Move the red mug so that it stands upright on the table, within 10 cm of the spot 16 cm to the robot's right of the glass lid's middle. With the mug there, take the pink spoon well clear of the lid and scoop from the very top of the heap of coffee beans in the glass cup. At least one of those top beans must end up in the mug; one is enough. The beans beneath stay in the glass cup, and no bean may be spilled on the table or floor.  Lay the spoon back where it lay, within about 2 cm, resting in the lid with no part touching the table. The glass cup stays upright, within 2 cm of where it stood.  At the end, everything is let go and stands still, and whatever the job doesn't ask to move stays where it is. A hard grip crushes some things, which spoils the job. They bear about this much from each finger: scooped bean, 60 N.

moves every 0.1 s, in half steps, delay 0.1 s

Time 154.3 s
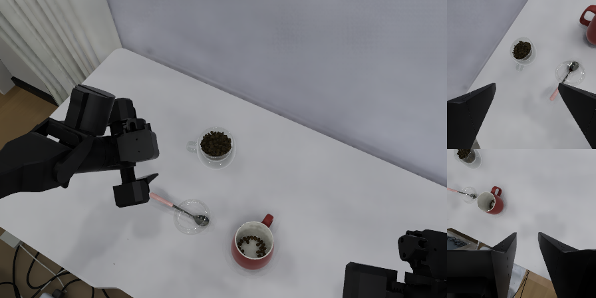C559 R559637273488593534598517487029 L464654338544577546515544412086

L493584476514542520500
L491578473514540520500
L490572471513538518500
L489564469512536516500
L491554468510532513500
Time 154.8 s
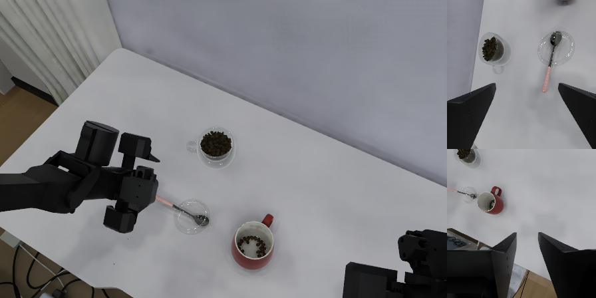C559 R559637273488593534598517487029 L462674332546580538477553418086

L491546473511528510500
L490538476510524508500
L492528479509520507500
L495520484505514504500
L497512490502508503500
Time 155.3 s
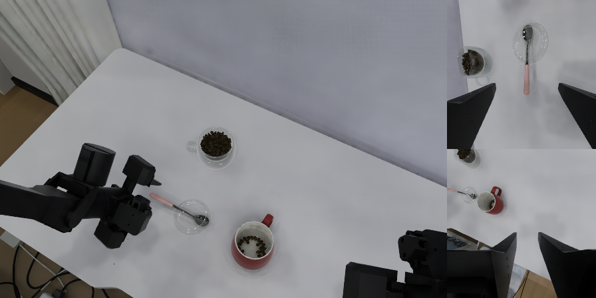C559 R559637273488593534598517487029 L460683325549581534456556430086

L500504496
hold
hold
hold
hold
L505506504500500500460
